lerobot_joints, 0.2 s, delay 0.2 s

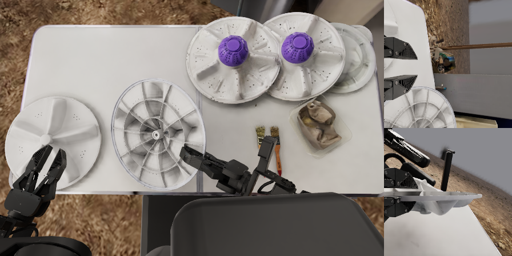R joints 37 -17 16 -136 -53 41 9, 228 71 188, 43 86 -28, 34 -44 -83, 15. L joints 39 84 -53 -88 28 -83 42, 212 407 201, 95 -26 -17, -27 -96 0, 30. Camera 148 57 892, 20 1 -98, 4 -100 0
{"right_j1.pos": 37.0, "right_j2.pos": -16.5, "right_j3.pos": 15.9, "right_j4.pos": -135.9, "right_j5.pos": -53.0, "right_j6.pos": 41.3, "right_j7.pos": 9.1, "right_grip.pos": 14, "left_j1.pos": 39.1, "left_j2.pos": 83.7, "left_j3.pos": -52.6, "left_j4.pos": -87.9, "left_j5.pos": 27.9, "left_j6.pos": -82.6, "left_j7.pos": 42.1, "left_grip.pos": 28}

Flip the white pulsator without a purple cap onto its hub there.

{"right_j1.pos": 40.1, "right_j2.pos": -13.2, "right_j3.pos": 21.1, "right_j4.pos": -120.9, "right_j5.pos": -58.9, "right_j6.pos": 26.4, "right_j7.pos": 18.1, "right_grip.pos": 0, "left_j1.pos": 39.3, "left_j2.pos": 83.7, "left_j3.pos": -52.4, "left_j4.pos": -87.9, "left_j5.pos": 28.0, "left_j6.pos": -82.6, "left_j7.pos": 42.0, "left_grip.pos": 30}
